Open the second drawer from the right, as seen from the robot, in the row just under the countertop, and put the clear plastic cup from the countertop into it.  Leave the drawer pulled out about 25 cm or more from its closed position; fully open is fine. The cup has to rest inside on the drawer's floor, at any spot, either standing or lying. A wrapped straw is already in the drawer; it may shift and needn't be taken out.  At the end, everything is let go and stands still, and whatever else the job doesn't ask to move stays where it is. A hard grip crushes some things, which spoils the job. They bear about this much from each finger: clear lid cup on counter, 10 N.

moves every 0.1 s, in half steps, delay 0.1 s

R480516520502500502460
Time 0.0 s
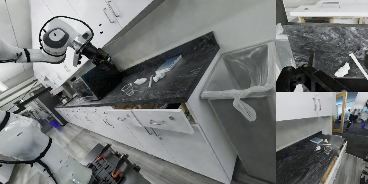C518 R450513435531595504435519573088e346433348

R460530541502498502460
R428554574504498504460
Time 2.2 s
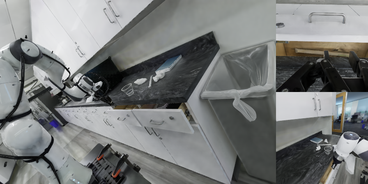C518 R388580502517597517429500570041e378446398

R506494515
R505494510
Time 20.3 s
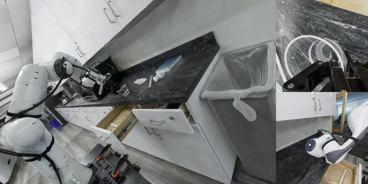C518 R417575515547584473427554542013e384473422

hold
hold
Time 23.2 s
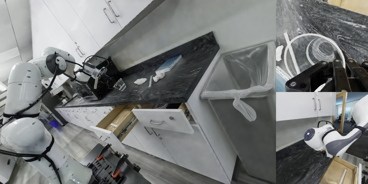C518 R417559513547584473427554542008e382465418

hold
hold
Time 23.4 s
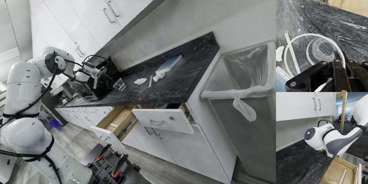C518 R417558513547584473427554542008e382464417

R500504504
R500502504
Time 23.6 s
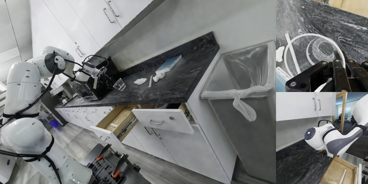C518 R417558512547584473427554542008e382464417

R501502506
R501502506
R501502506
R501502506
R501502506
R501502506
R501502506
R501502506
R501502506
R501502506
R501502506
R483502492502504500500
R468502479500508500500
R437504455500514500500
R414502429500522498500
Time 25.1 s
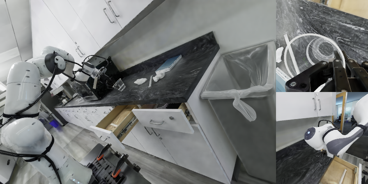C518 R415559512546585473427553543008e382464417

R393504401500528496500
R381504382497530494500
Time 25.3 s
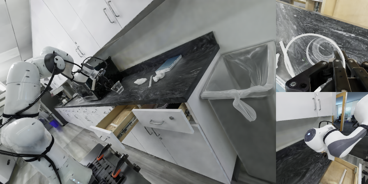C518 R409561510542586471428552547008e381463417

R386528378497530492500
R398554378497528490500
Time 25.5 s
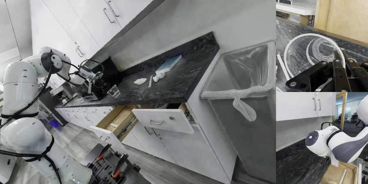C518 R402562506540586469430551551008e380461415

R429594399499522490500
R453626423501518492500
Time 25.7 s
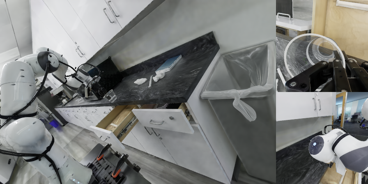C518 R391567497538585464435553555008e377458414

R478648448501512494500
R497660468502508496500
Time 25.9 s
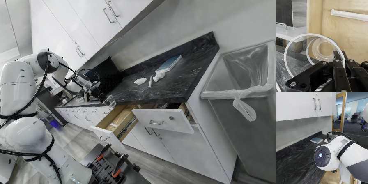C518 R386576492538585462438553557008e377459415

R510664483501504494500
R513664489503502494500
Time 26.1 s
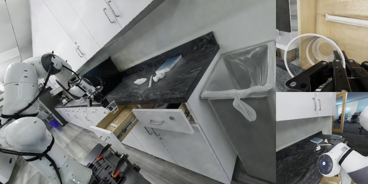C518 R385587490536585461438553558008e378463418

R519636486503500494500
R523606485503500494500
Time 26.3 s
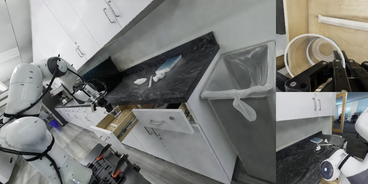C518 R386600488536585461438553558008e379469421

R523566489503500492500
R524536495503500492500
